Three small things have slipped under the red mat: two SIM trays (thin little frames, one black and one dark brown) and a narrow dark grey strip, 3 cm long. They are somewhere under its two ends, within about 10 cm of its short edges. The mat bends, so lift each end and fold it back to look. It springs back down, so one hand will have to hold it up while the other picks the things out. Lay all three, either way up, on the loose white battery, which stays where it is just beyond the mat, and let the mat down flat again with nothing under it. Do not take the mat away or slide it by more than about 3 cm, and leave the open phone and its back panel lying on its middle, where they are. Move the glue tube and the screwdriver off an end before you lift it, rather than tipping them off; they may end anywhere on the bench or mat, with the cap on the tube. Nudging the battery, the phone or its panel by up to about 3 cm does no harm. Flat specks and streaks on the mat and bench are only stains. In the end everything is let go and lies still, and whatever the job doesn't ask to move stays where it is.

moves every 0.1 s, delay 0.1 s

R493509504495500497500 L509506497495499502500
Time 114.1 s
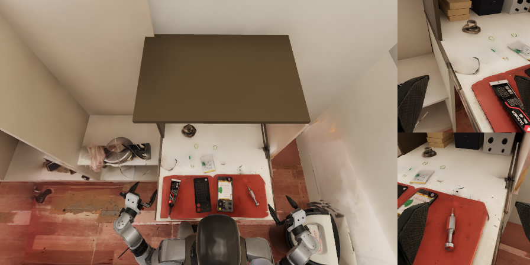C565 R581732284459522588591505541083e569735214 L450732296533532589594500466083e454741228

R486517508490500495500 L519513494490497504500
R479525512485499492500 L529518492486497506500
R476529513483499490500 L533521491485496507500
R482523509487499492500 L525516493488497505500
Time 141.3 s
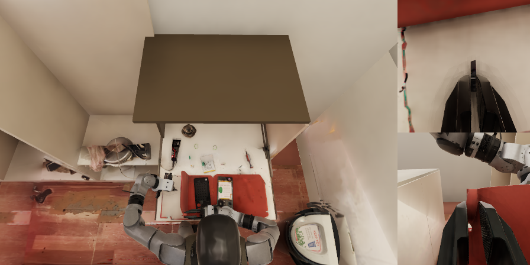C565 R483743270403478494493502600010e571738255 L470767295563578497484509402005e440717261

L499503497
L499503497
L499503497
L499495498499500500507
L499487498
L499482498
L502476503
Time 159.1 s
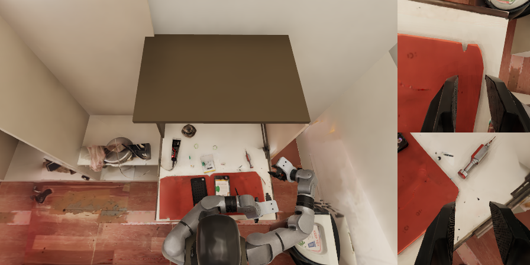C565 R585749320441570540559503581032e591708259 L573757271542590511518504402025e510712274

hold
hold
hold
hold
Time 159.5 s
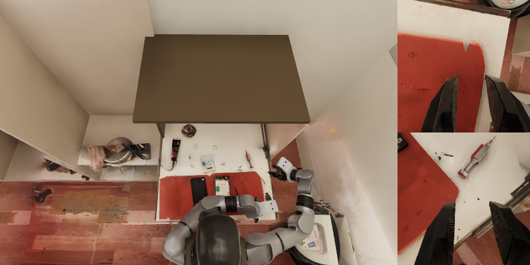C565 R585749320441570540559503581032e591708259 L573758271541590512518505402025e510712274

hold
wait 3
L505506499
L508511498500501500500
L508512500
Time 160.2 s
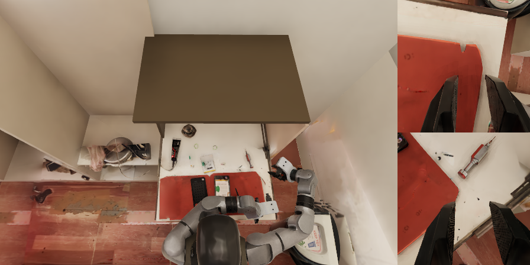C565 R585749320441570540559503581032e591708259 L574759270542590511517504401025e511712273

L506511503
L505510503501500501500
L504509503
L503508503
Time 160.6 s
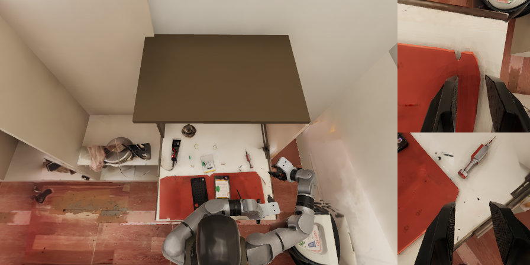C565 R585749320441570540559503581032e591708259 L576762269542590510516504401025e513712271

L502509503
L501509503
L500508503
L499506502
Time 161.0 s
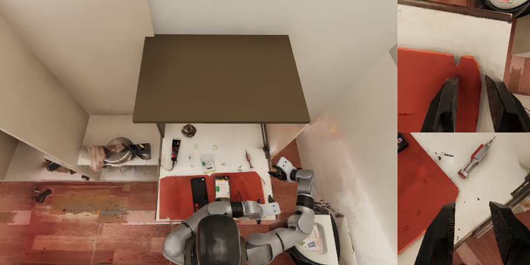C565 R585749320441570540559503581032e591708259 L577765270542590511516504401025e515712269

L499503502
L499502502500500500494
L499502502500500501494
L499502501500500501489
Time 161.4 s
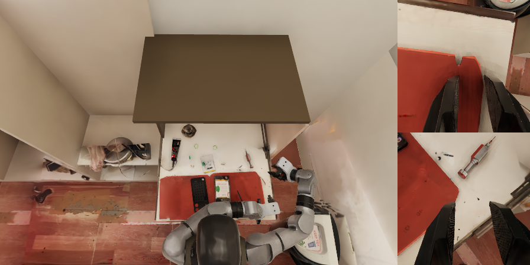C565 R585749320441570540559503581032e591708259 L577766270542590511516505401021e515712269

L499502500500500501490
L499502500500500500491
L498501501500500501493
L499501501500500501495
